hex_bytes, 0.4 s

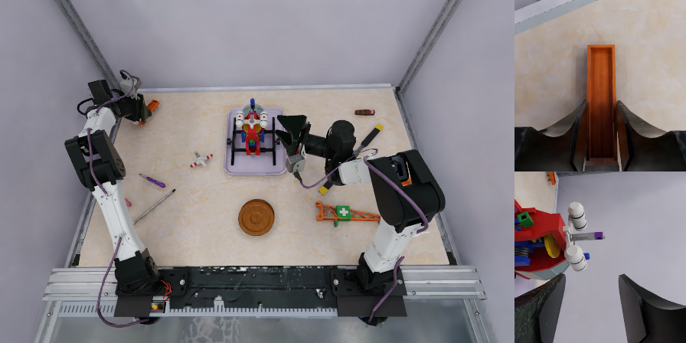R 50 661 523, -95 -1 31, 4 -100 8, 58. L -458 825 741, 35 56 75, 91 -2 -42, 29. Camera 855, -2 87 49, 100 2 0

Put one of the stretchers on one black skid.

A7091B8AE8A17B5B975348888B17467A97E886CFFF
